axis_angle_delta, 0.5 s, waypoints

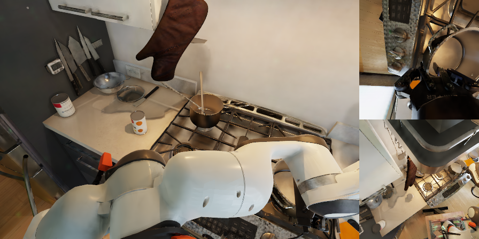R 697 -286 112, 12 9 -99, 76 63 15, 38. Camera 214 -251 788, 40 59 -70, 82 -57 -1

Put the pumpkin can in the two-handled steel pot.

position: -1.5 0.9 5.4; rotation: 0.46 0.88 0.07 0.7; gripper: 3.8
